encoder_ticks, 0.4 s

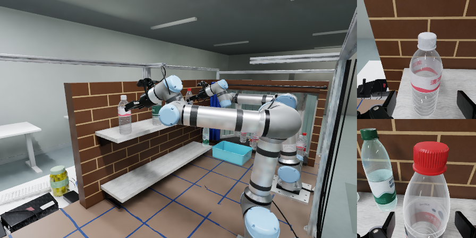R joints 92 -81 81 -154 -86 -2, 742 -195 584, 90 9 -43, 10 -99 0, 87. L joints -64 -84 -92 -32 70 11, 658 437 610, 90 4 -42, 5 -100 -1, 88. Camera -125 1032 774, 61 -76 -22, -78 -62 0
3098,1123,2967,298,1065,2028,87,1316,1093,998,1686,2840,2168,88

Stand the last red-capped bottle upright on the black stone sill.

3100,1144,2954,288,1063,2030,87,1316,1093,998,1686,2840,2168,88
